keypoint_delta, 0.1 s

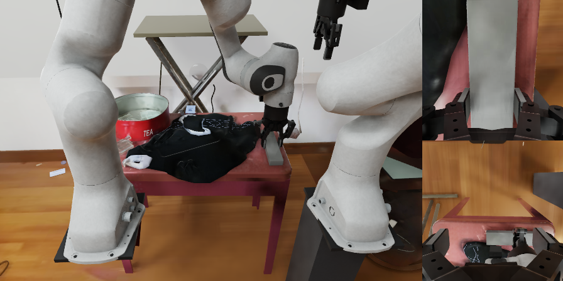R 339 275 902, -1 100 3, 3 3 -100, 85. L 204 561 827, -1 100 -1, 100 1 1, 41. Camera 584, 0 55 83, 100 0 0

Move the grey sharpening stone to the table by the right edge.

L502501500460499502540500502
